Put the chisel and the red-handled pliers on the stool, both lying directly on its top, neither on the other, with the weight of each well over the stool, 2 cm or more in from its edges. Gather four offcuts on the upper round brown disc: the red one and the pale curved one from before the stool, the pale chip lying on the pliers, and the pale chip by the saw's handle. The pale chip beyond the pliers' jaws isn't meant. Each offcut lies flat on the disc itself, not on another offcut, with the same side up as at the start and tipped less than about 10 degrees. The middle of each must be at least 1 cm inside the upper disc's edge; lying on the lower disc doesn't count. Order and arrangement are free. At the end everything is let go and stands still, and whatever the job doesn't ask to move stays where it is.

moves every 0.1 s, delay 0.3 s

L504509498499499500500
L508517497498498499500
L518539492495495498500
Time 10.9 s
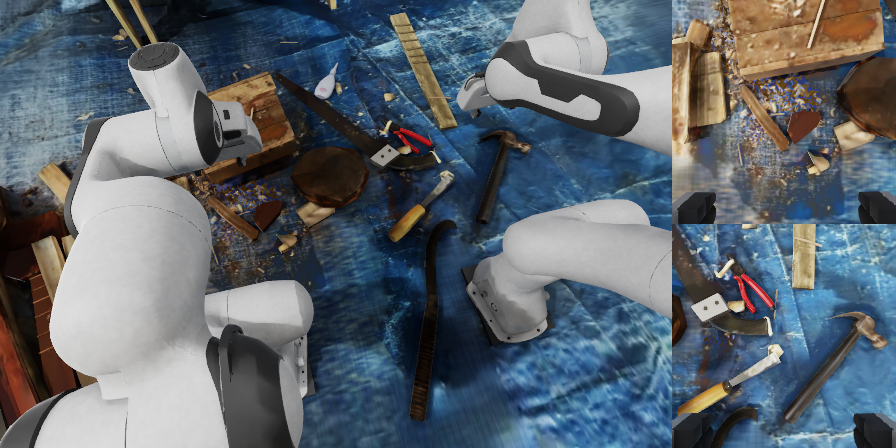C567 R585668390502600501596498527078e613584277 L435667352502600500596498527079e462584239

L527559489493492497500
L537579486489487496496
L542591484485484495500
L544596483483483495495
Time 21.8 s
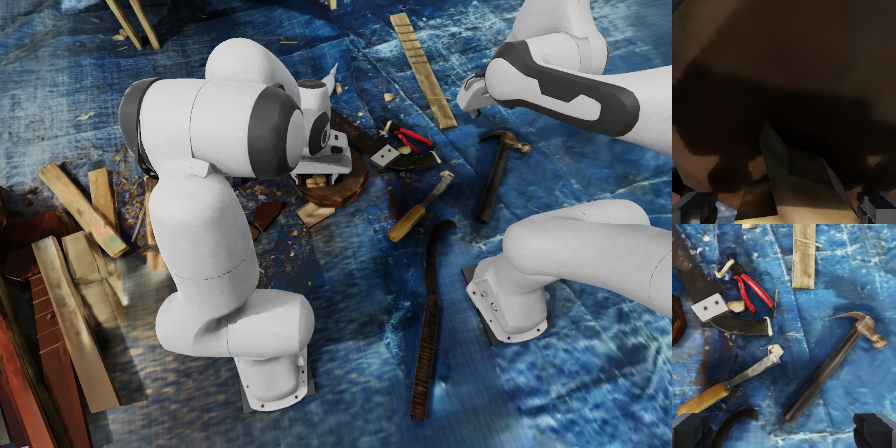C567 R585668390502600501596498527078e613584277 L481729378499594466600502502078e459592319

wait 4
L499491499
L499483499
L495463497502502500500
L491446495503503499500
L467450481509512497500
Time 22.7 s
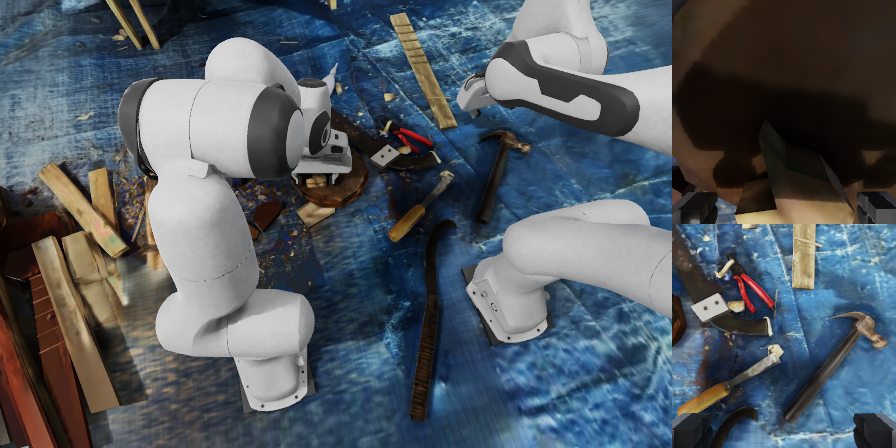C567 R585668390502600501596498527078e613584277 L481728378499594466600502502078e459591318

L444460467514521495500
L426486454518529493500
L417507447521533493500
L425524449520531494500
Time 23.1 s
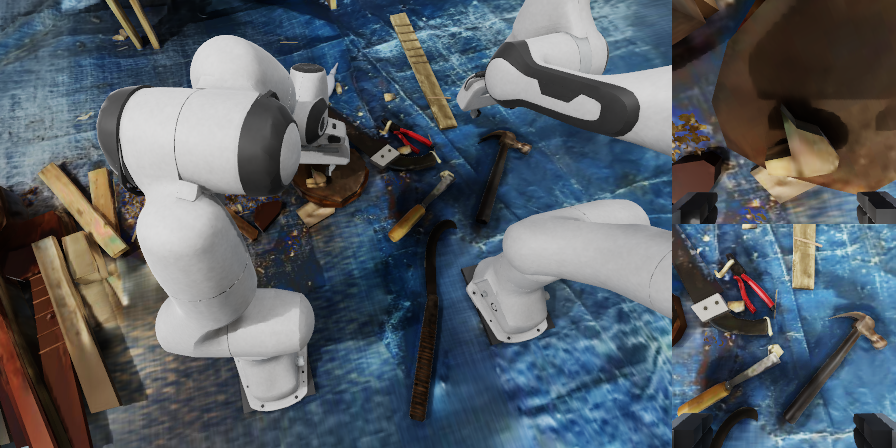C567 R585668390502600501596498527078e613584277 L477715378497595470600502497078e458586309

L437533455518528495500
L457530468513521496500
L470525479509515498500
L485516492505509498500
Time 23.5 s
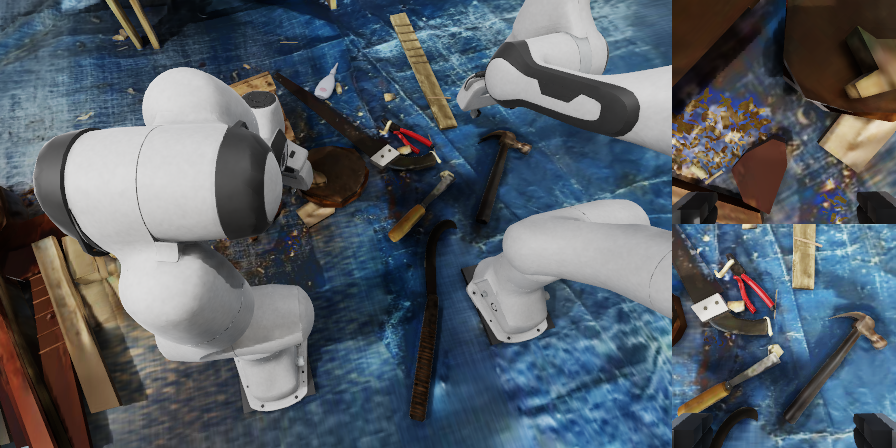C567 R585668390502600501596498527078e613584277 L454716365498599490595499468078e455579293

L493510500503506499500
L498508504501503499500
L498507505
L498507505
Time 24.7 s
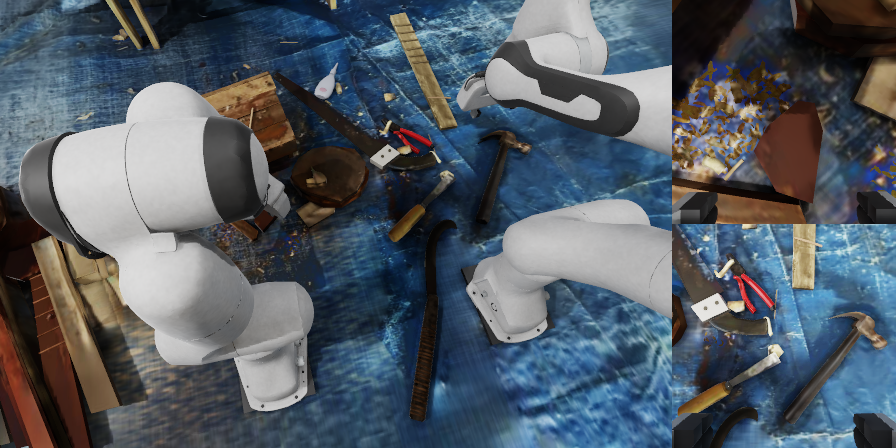C567 R585668390502600501596498527078e613584277 L443724358499600499588500453078e451580295

L500498498
L499498498
L499498498
L500498498
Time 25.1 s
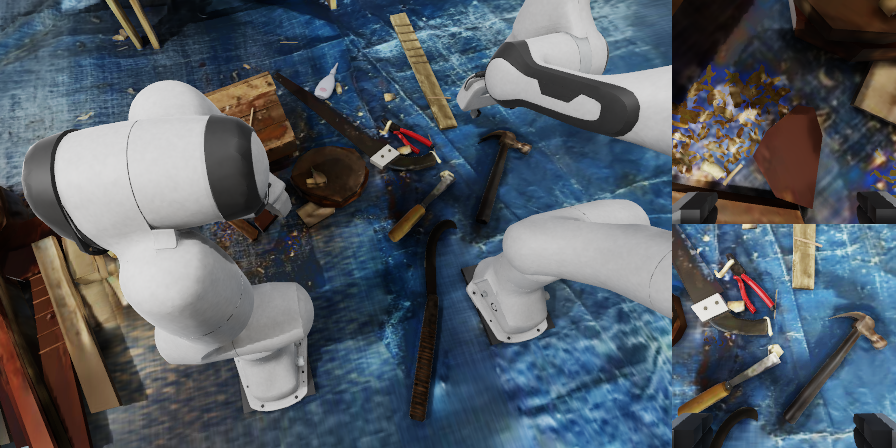C567 R585668390502600501596498527078e613584277 L444724359500600500588500453078e451580296

L500498498
L500498498
L500498498
L500498498
L500498498
L500498498
L500498498
L500498498
L500498499
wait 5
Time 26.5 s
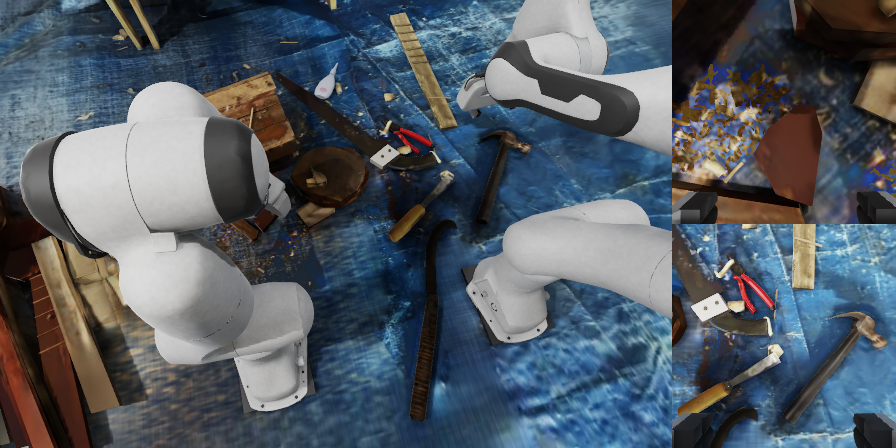C567 R585668390502600501596498527078e613584277 L444724358500600500588500453078e451580295

L500507500
L500514500
L501527500
L501539500
L501546501
L501548502
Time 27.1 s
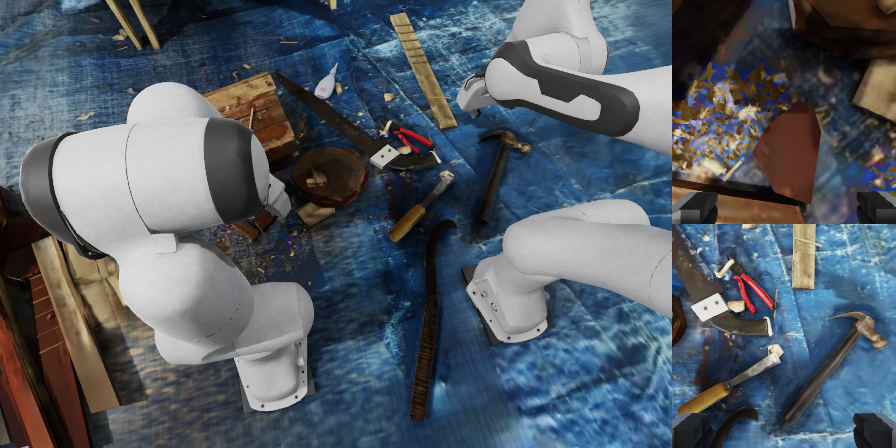C567 R585668390502600501596498527078e613584277 L444724358500600500588500453078e451580296

L502543504
L502536508
L502529510
L501523510
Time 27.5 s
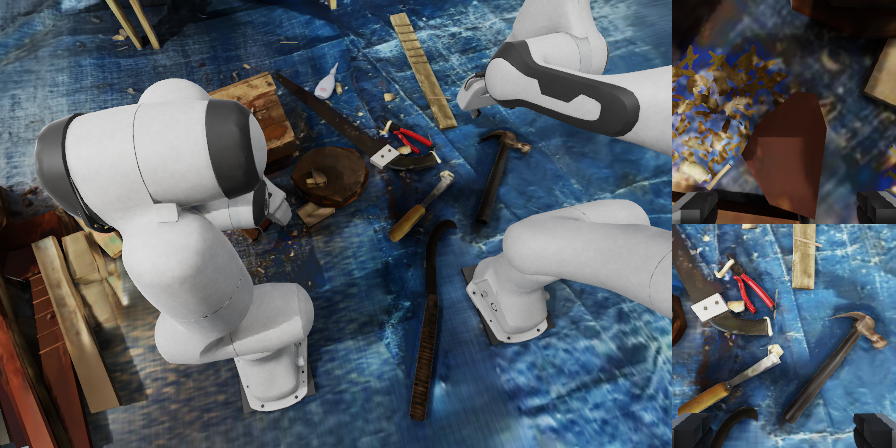C567 R585668390502600501596498527078e613584277 L443732356500600500588500452078e450584304

L501520509
L501517508
L501516508
L501515508
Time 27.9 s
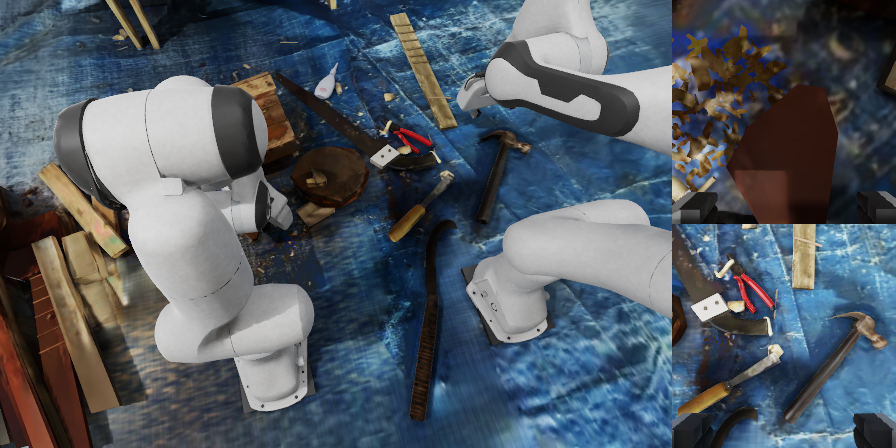C567 R585668390502600501596498527078e613584277 L444738356500600499588500452078e449587312

L502514508
L502514507
L502513507
L502513507
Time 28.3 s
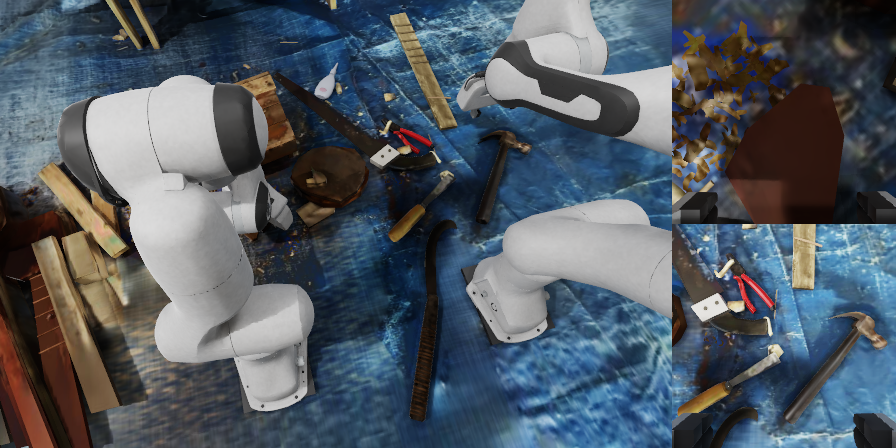C567 R585668390502600501596498527078e613584277 L443739356500600499588500452078e448588313

L501513507501499500495
L501512505500499500495
L501511502500499500493
L500508501500500500493
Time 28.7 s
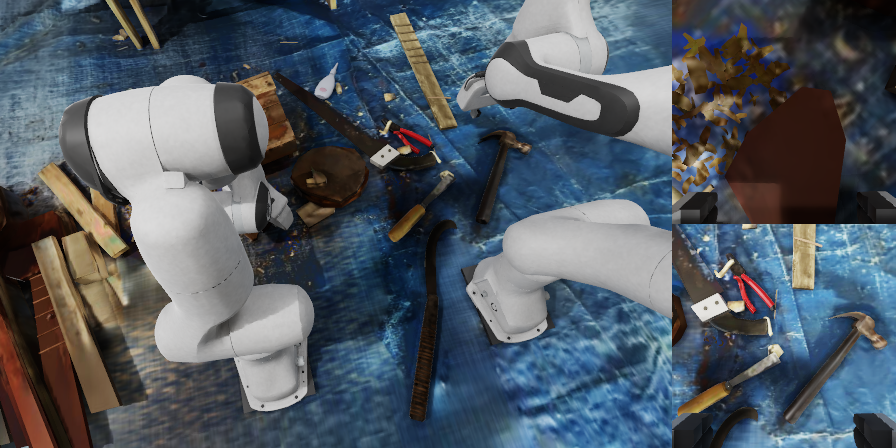C567 R585668390502600501596498527078e613584277 L444740357500600500588500452076e448589314

L500503500500500500495
L500499499500500500493
L500498500500500500495
L500497500500500500495
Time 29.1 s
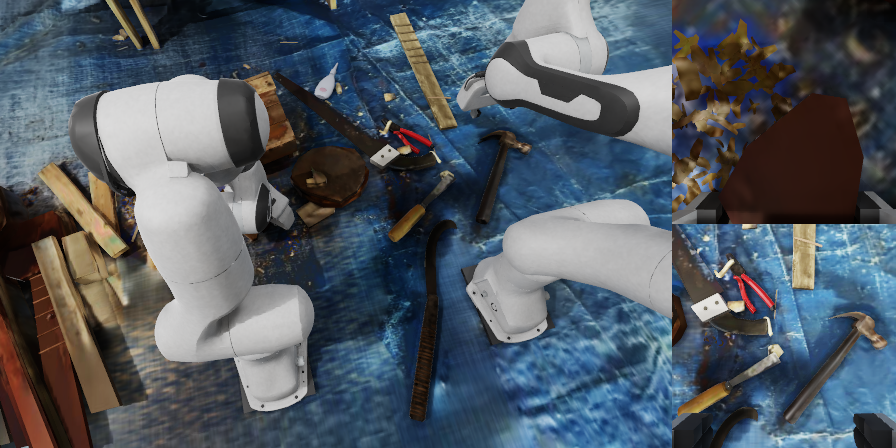C567 R585668390502600501596498527078e613584277 L444743358500600500588500453063e448591318

L500497500500500500506
L500497500
L500497500
L500497499
L500497499
L500497499
L500497499
L500497499
L500497499
L500497499
L500498499
L500498499
L501499498
L501499498
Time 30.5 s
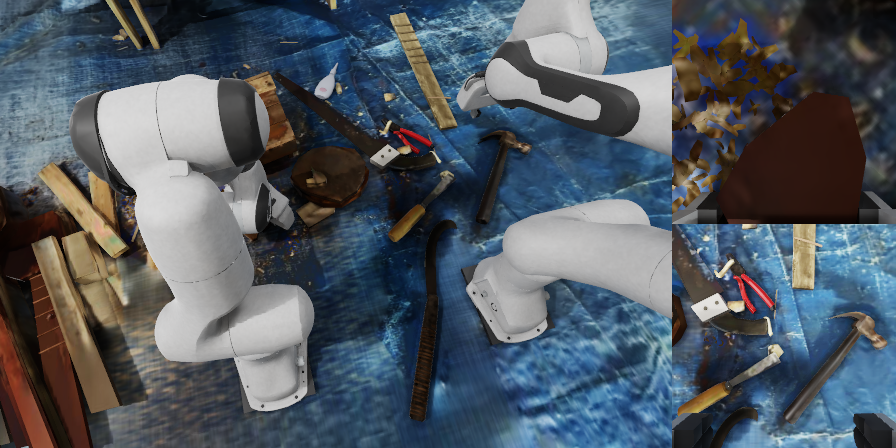C567 R585668390502600501596498527078e613584277 L444743358500600500588500453063e448592318

L501500498
L501500498
hold
hold
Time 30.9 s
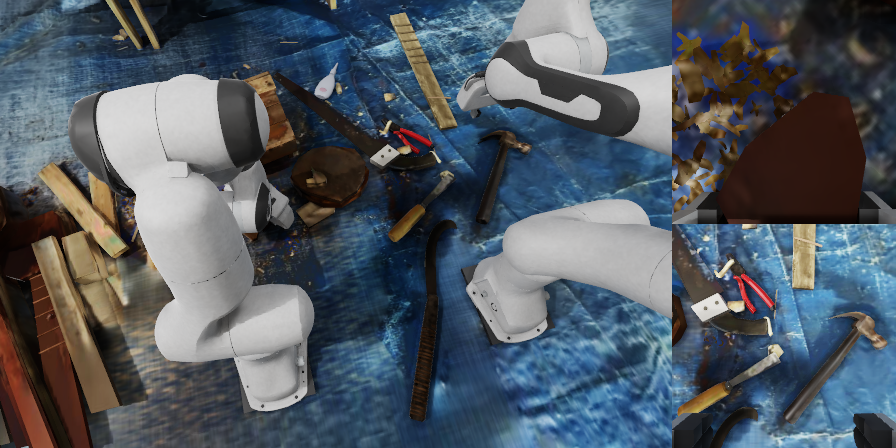C567 R585668390502600501596498527078e613584277 L444743358500600500588500453063e448591318

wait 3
L500491500
L500483500
L501462500
L501444500
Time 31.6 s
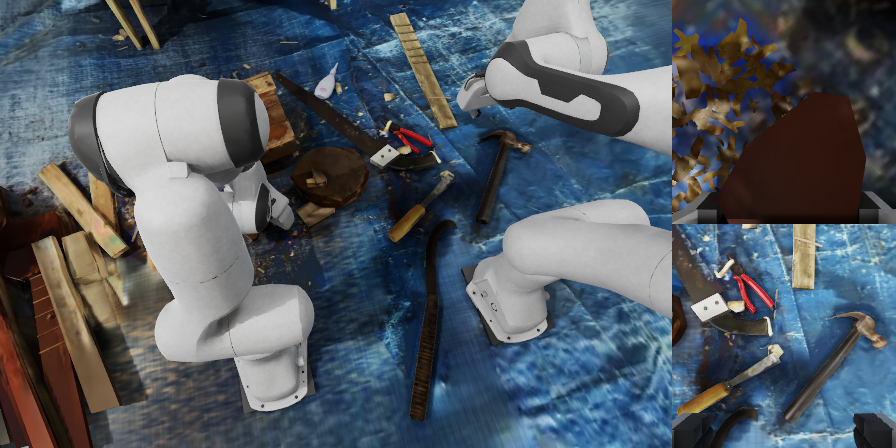C567 R585668390502600501596498527078e613584277 L444742358500600500588500453063e448590317

L515431506500502500500
L529424511500503500500
L551438518500506500500
L568456523500507500500
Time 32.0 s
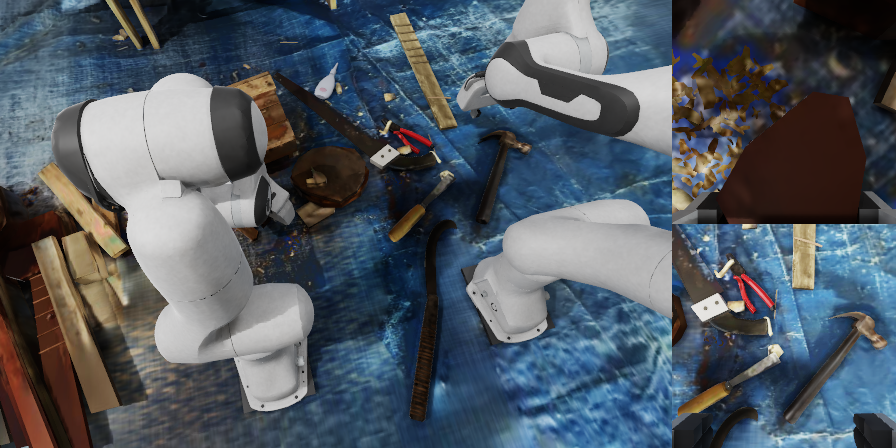C567 R585668390502600501596498527078e613584277 L445734359500600499588500452063e449586308

L580478529499507499500
L586494535497507498500
L588505539495507497500
L587512542495507497500
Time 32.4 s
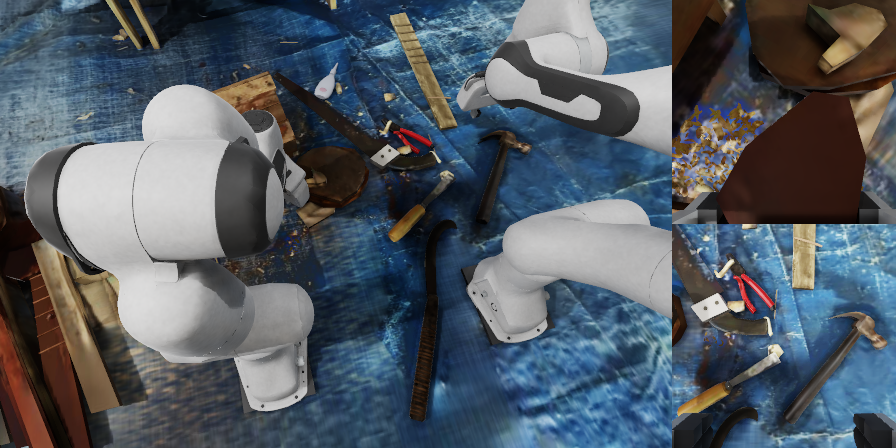C567 R585668390502600501596498527078e613584277 L459715364497600500585502447063e456578288

L579523542495505498500
L572532540495504498500
L551542532495503498500
L533547524495502498500
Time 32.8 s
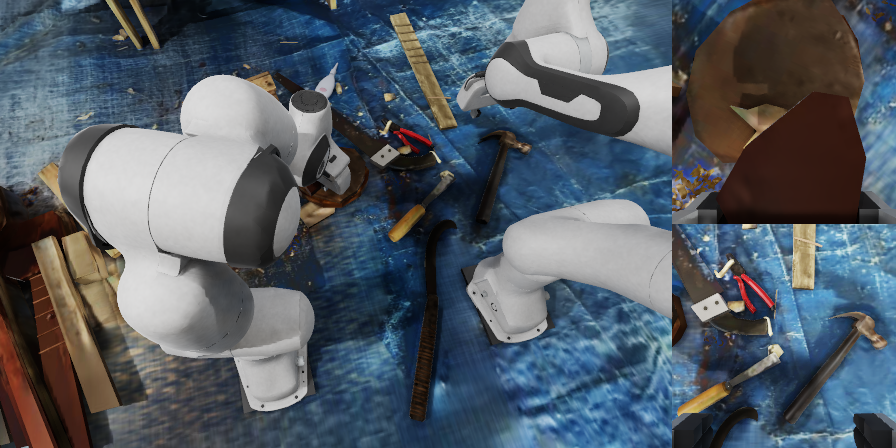C567 R585668390502600501596498527078e613584277 L484711371497600499581502441063e461579292

L517546517496500498500
L508541514497500498500
L504533512
L504526511
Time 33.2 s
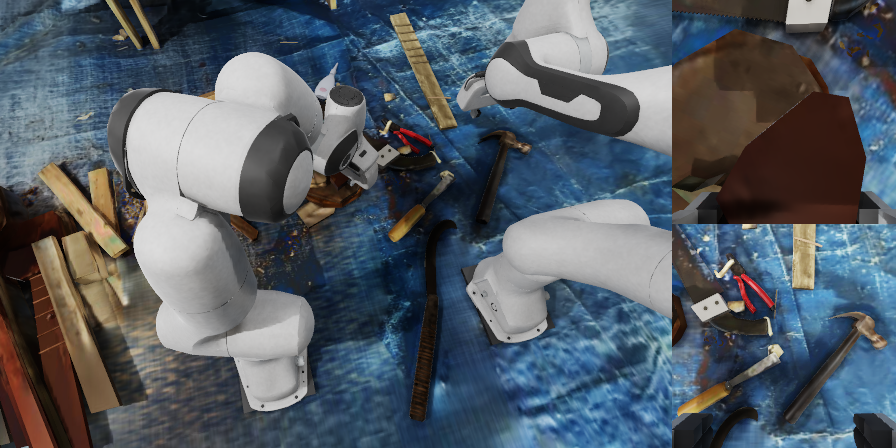C567 R585668390502600501596498527078e613584277 L499718378497600497578501438063e463584306

L505521510
L506518510
L506515509
L506514509
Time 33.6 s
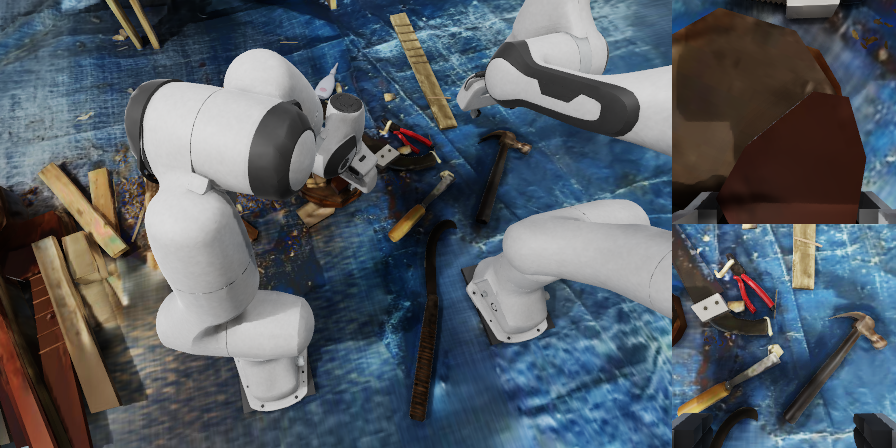C567 R585668390502600501596498527078e613584277 L499725379497600494578499438063e463588313

L505513509
L505513509
L505513509
L505513509
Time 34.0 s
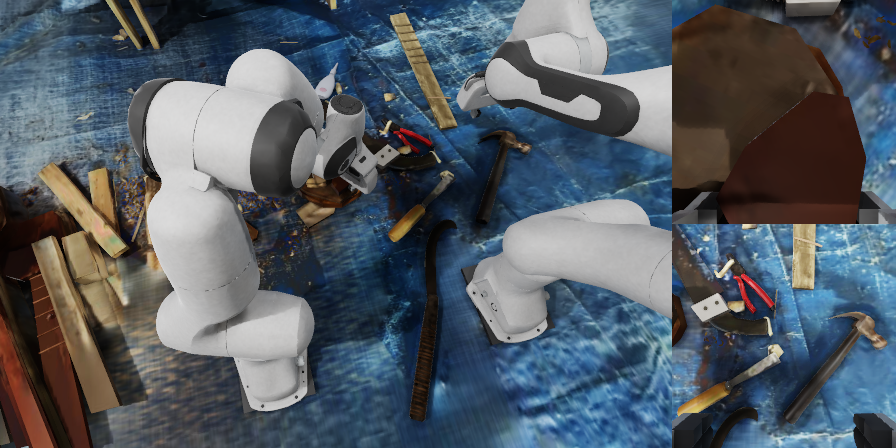C567 R585668390502600501596498527078e613584277 L499726379497600494578499438063e463589314

L504512508500500498515
L503510505500500499515
L502506503500500499511
L501502501
hold
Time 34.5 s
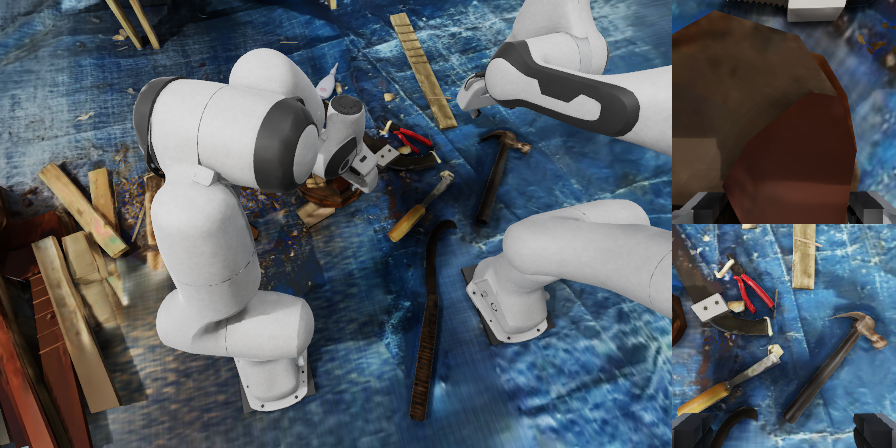C567 R585668390502600501596498527078e613584277 L500728380498600495579498438072e464590316

L499496499
L499496498
L499496498
L499496498
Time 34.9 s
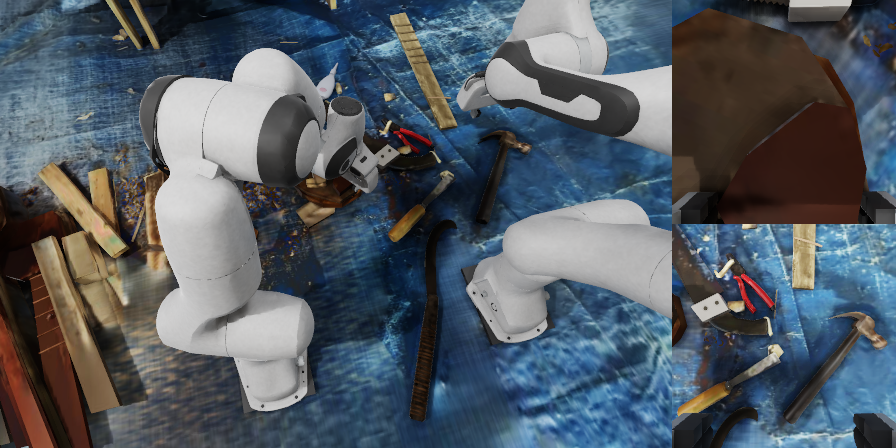C567 R585668390502600501596498527078e613584277 L501730381499600495579498438077e464592319

L499496498
L499496498
L499496498
L499497497
L499498497
L499499496
L499500497
L499500498
hold
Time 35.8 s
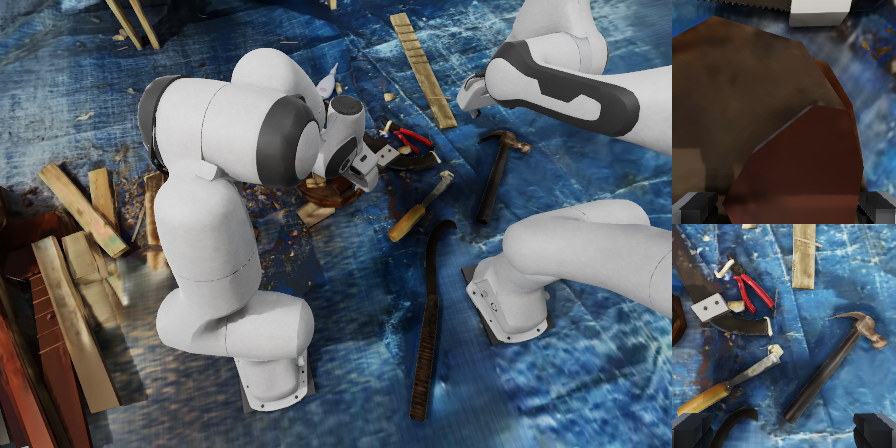C567 R585668390502600501596498527078e613584277 L500729382499600495579498438077e464591318

hold
hold
hold
L500492500
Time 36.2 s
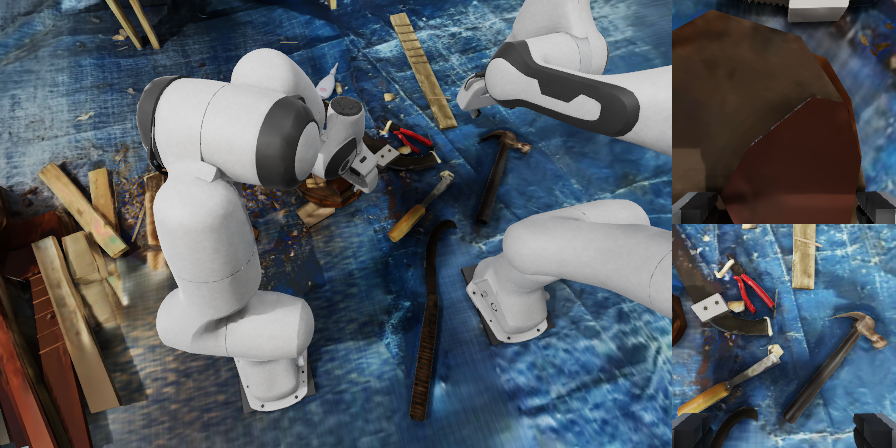C567 R585668390502600501596498527078e613584277 L500729381499600495579498438077e464591317

L500483500
L504464498
L508447495
L530449483500502500495
L550458472501504500495
L567478462501505499493
L578496456501504499500
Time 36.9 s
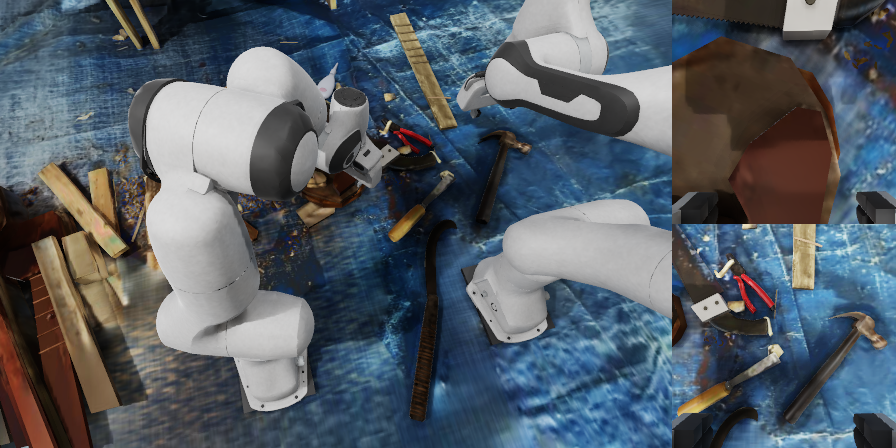C567 R585668390502600501596498527078e613584277 L503721381499600495579498439076e464588312

L580512457501503499495
L579522461501503499495
L571531470501503499495
L566537477500503498500
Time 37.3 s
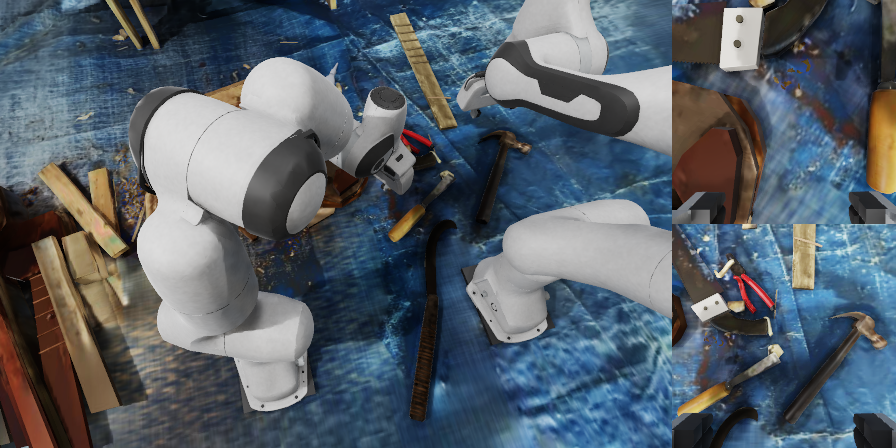C567 R585668390502600501596498527078e613584277 L522712370498600498575500434066e468584303

L553536488
L541532496
L526524505
L515517510
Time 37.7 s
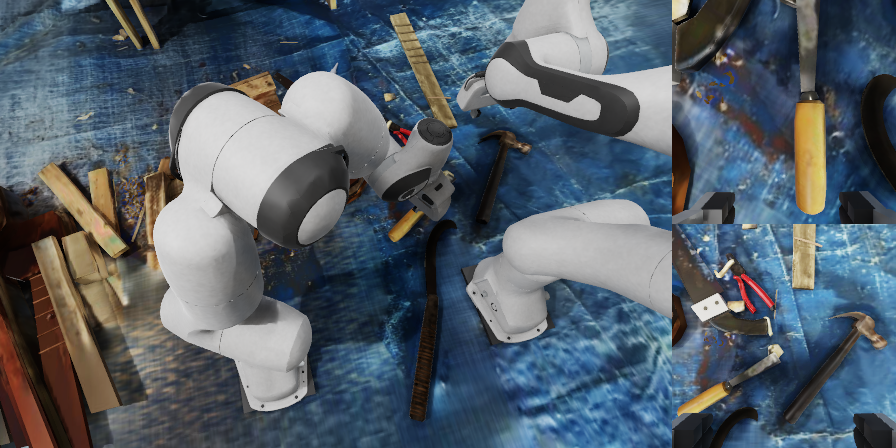C567 R585668390502600501596498527078e613584277 L543716357498600501571502430058e475586304

L509512511
L506509510
L506508508
L506508506
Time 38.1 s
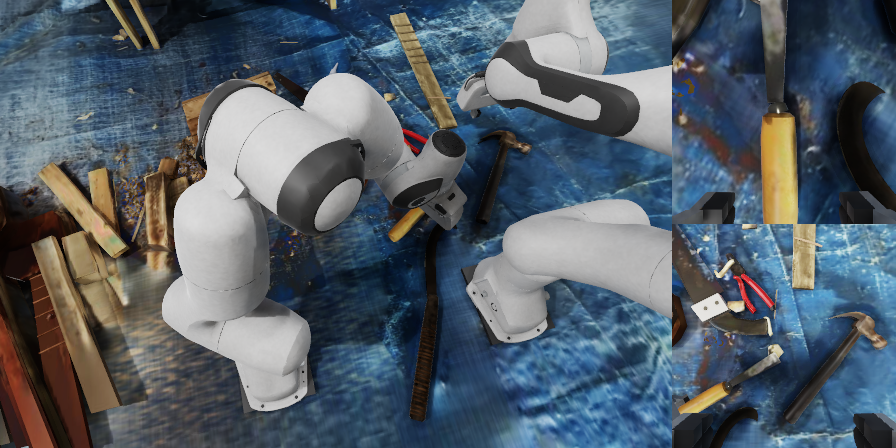C567 R585668390502600501596498527078e613584277 L549721354499600499571500429058e479590309

L506507504
L504505502
L502502500
hold
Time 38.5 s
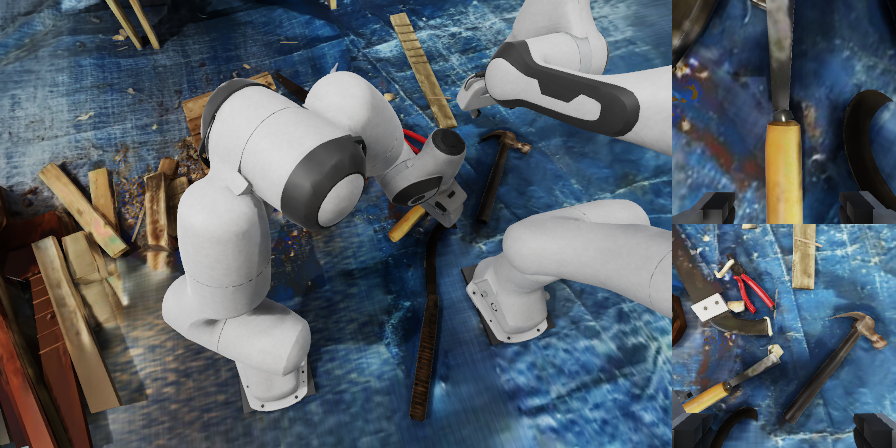C567 R585668390502600501596498527078e613584277 L550722356499600500572500430058e480591311

L499498500
L498497500
L498497500
L498497499
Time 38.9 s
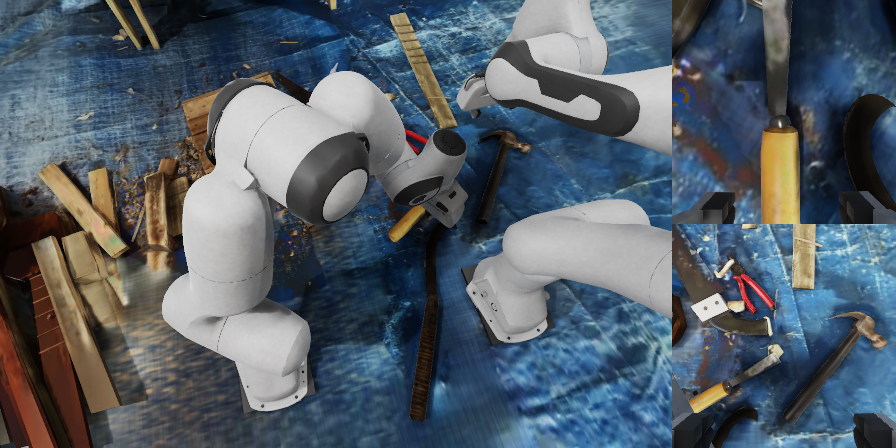C567 R585668390502600501596498527078e613584277 L551724357500600499572499430058e481592313

L498497499
L498497499
L498497499
L498497499
L498497499
L498498499
L498499499
L498500498
L498500498
L498500498
hold
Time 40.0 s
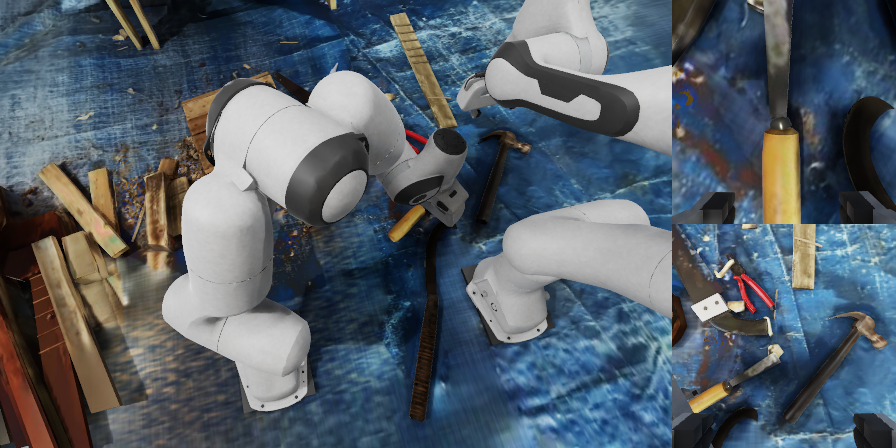C567 R585668390502600501596498527078e613584277 L551723357500600500572500430058e481592312

hold
hold
hold
hold
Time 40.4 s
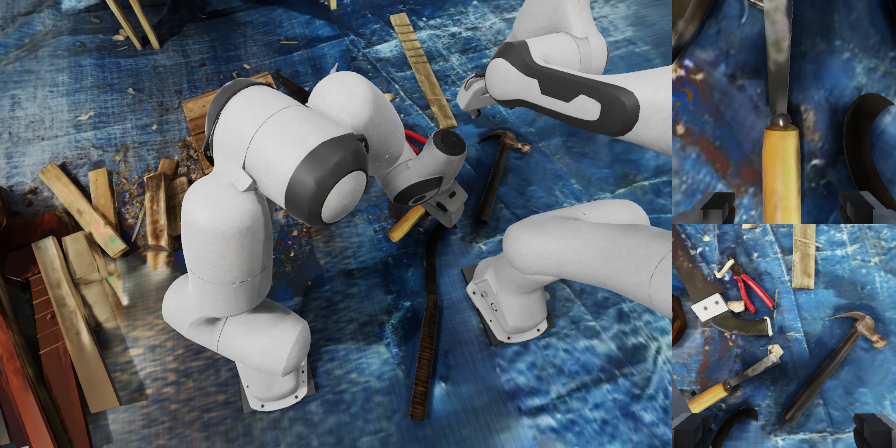C567 R585668390502600501596498527078e613584277 L551723357500600500572500430058e481592312

L499507501
L499513501
L498527501
L499539502500499499500
L502544501
L504546501
L506540501
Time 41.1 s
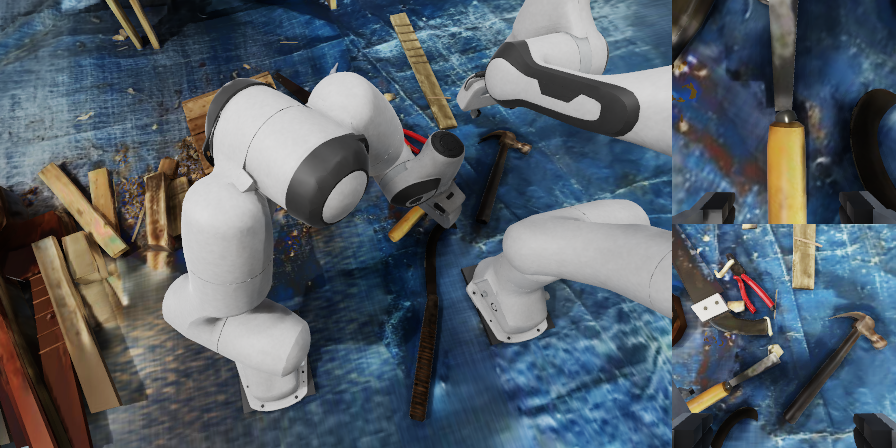C567 R585668390502600501596498527078e613584277 L549725357499600501572501430058e481593312

L508533503
L509525505
L510520507
L509517507
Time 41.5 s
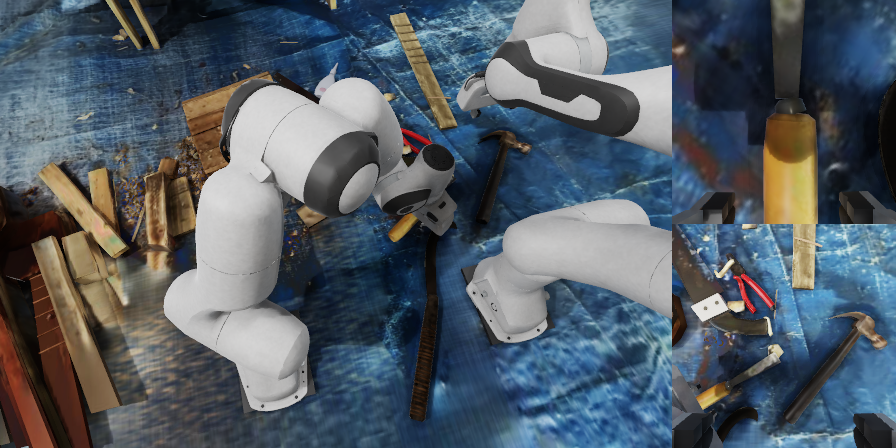C567 R585668390502600501596498527078e613584277 L548735356499600500572501431058e484597317

L509516506
L508515506
L508515505
L508514505
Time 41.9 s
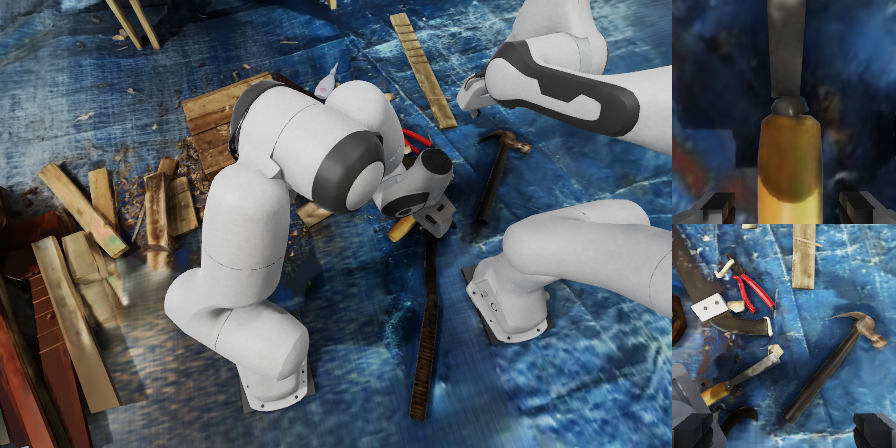C567 R585668390502600501596498527078e613584277 L548738356499600500572501431058e486599319

L508513505
L508512505
L508511505
L507511505500500500491
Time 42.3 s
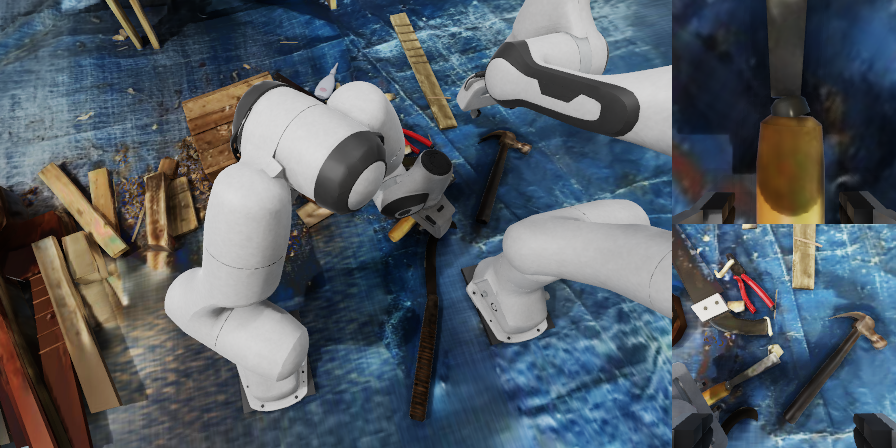C567 R585668390502600501596498527078e613584277 L548739356499600500572501431058e487600319

L505508503500500500491
L503505502500500500483
L501501501500500500483
L499498500500500500483
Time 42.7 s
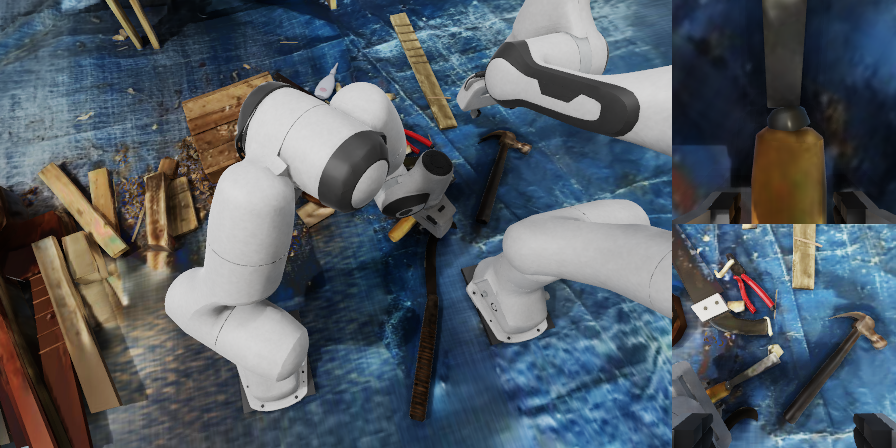C567 R585668390502600501596498527078e613584277 L549741357500600500572500431048e488602321

L499497500500500500483
L499497500500500500491
L499497500500500500491
L499497500500500500491
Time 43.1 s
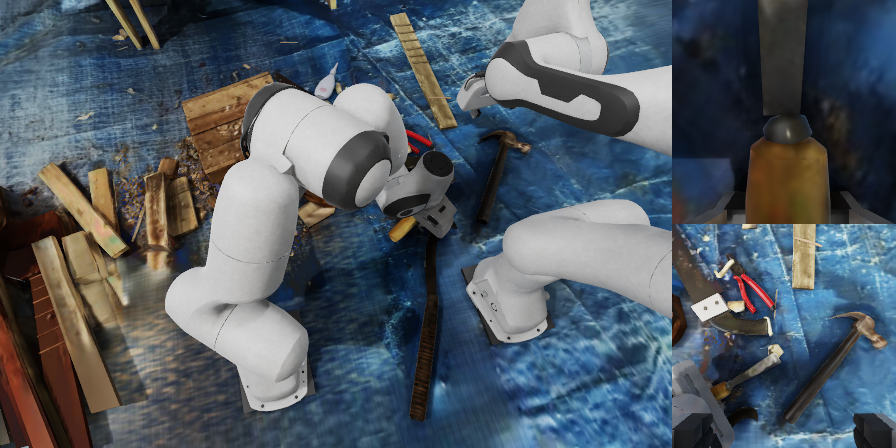C567 R585668390502600501596498527078e613584277 L550743357500600500572500431037e489603322

L499497500
L499497500
L499497500
L499497500
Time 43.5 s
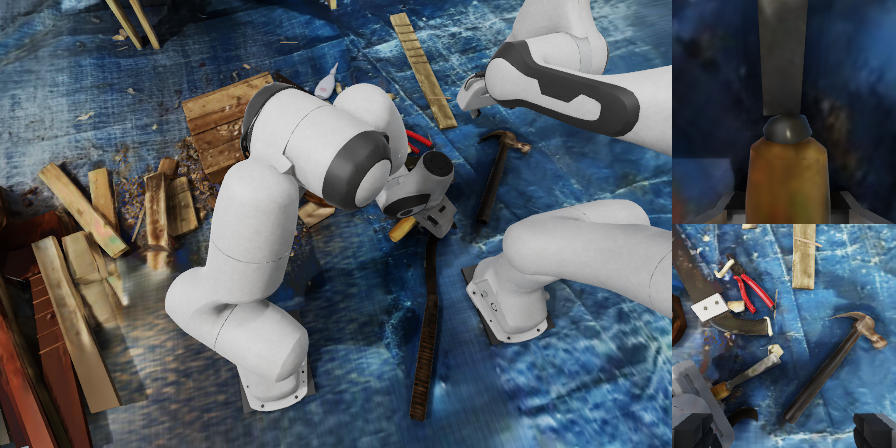C567 R585668390502600501596498527078e613584277 L550743357500600500572500431037e489603322

L499497500
L499497500
L498497500
L499497500
L499497499
L499498498
L499499498
L499499497
L498500497
L498500498
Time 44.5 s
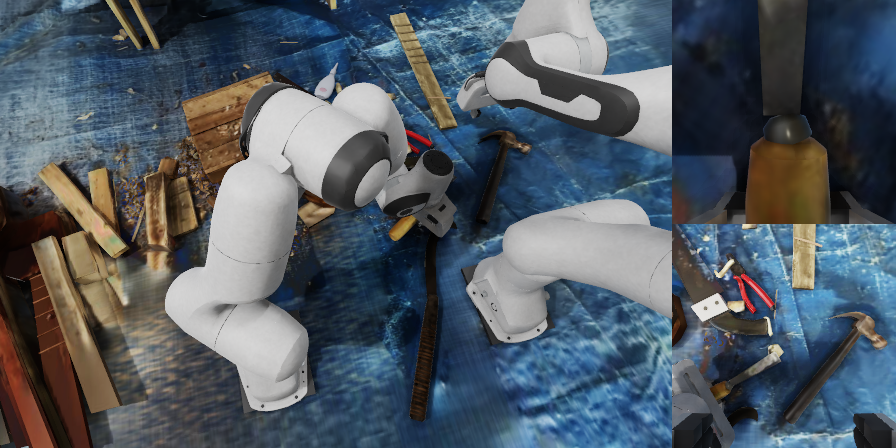C567 R585668390502600501596498527078e613584277 L550742358500600500573500431037e488603322

L498500498
hold
hold
hold
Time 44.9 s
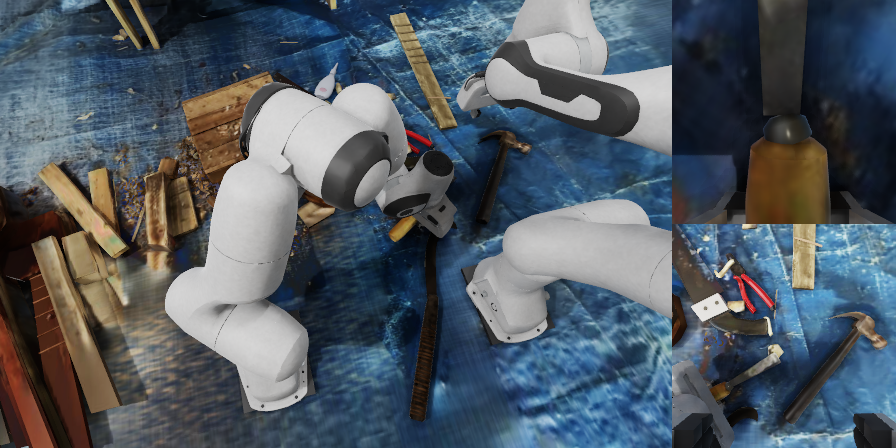C567 R585668390502600501596498527078e613584277 L550742357500600500572500431037e488603321

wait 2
L500490500
L500479500
L498457501500499500490
L496438502500498500490
L478426507501495500490
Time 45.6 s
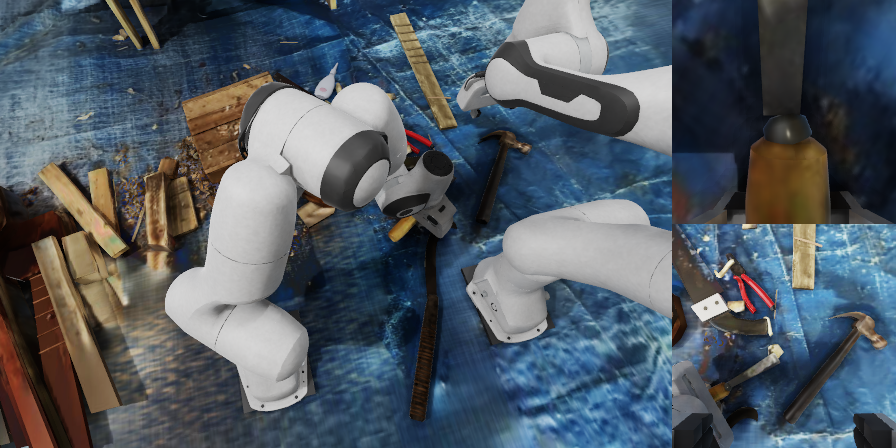C567 R585668390502600501596498527078e613584277 L550741357500600500572500431037e487601320

L461420511502491500490
L441426516502487500490
L429433518502485500490
L422444520502483500490
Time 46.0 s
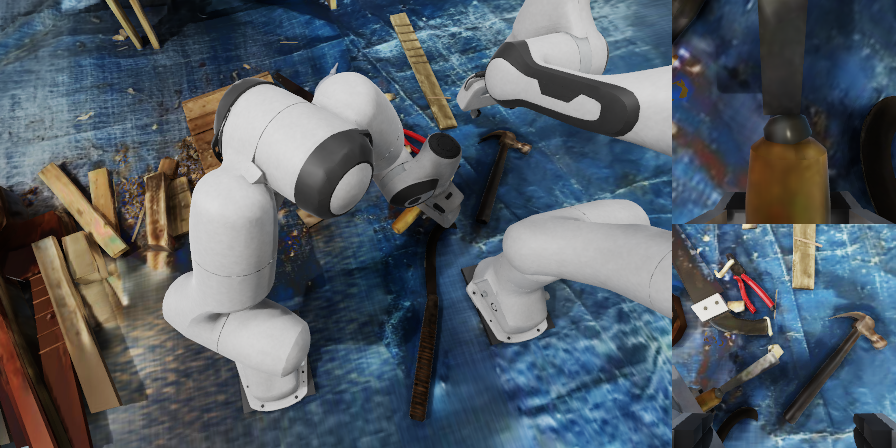C567 R585668390502600501596498527078e613584277 L549726359500600499575500434037e481593313

L421452520502482499490
L420461521502480499490
L420467524502479498490
L419474526502478498490
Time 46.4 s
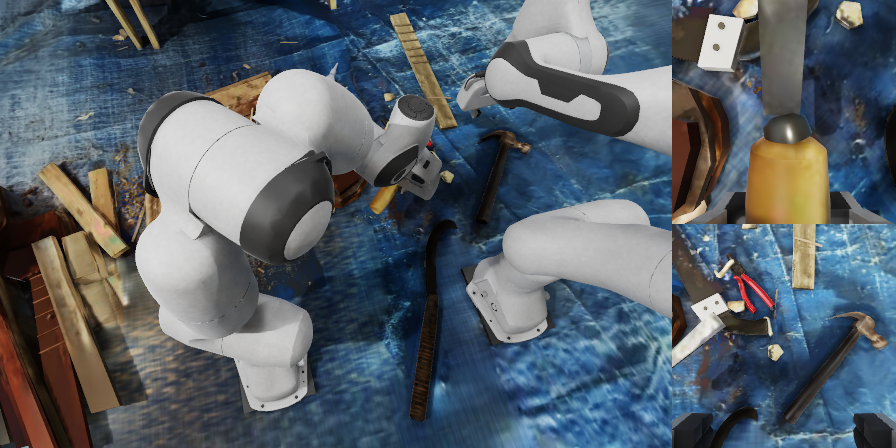C567 R585668390502600501596498527078e613584277 L528706365499600500585501448037e469582296

L419478527502477498490
L419484528502476498490
L419488529502476498490
L419492530502476497490
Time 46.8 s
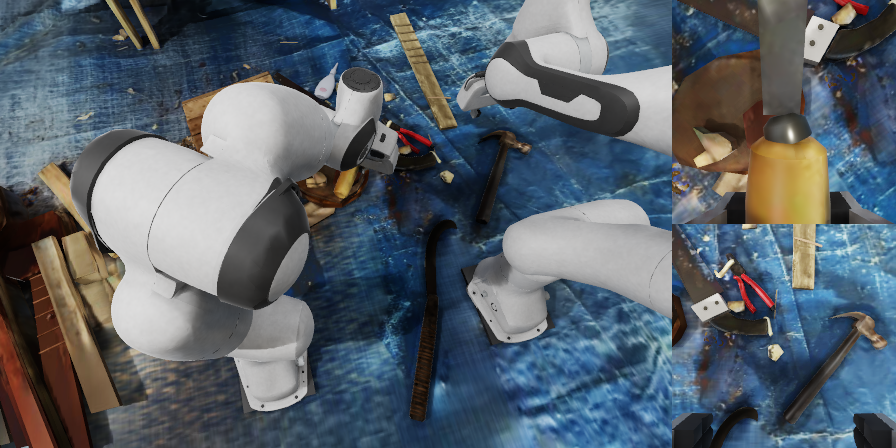C567 R585668390502600501596498527078e613584277 L502696372498600502595502469037e463578284

L419495531502476498490
L419496532502476498490
L419497535502477499490
L419498539502478499490
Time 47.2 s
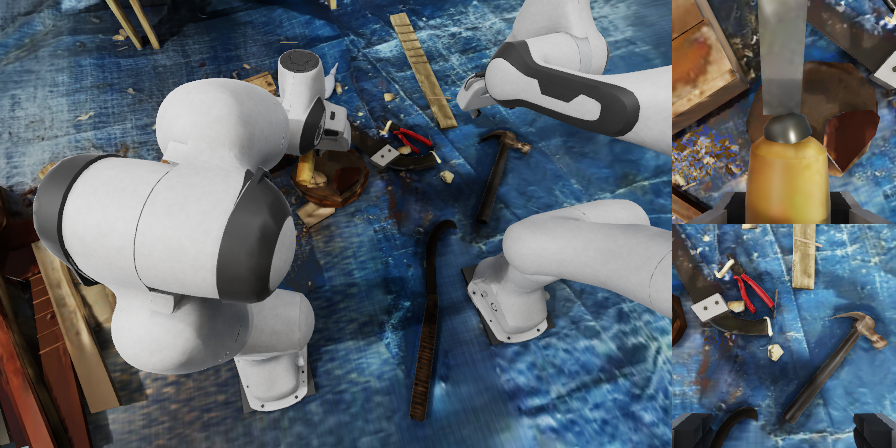C567 R585668390502600501596498527078e613584277 L475693380498600503600502494037e459577281

L418502543502479500490
L416506545501480500490
L415510547500481500490
L419517546500484501490
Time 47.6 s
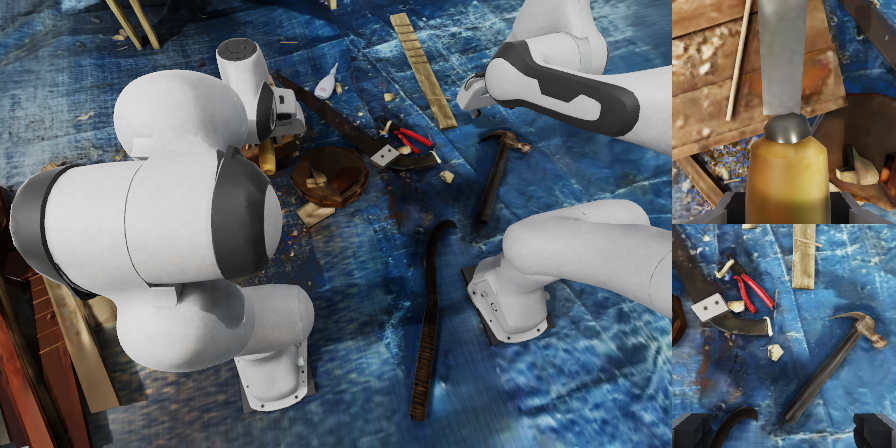C567 R585668390502600501596498527078e613584277 L449690386499600505598500518037e455578283

L424523544499487501490
L444532537499492501490
L461538531499496501490
L479538524
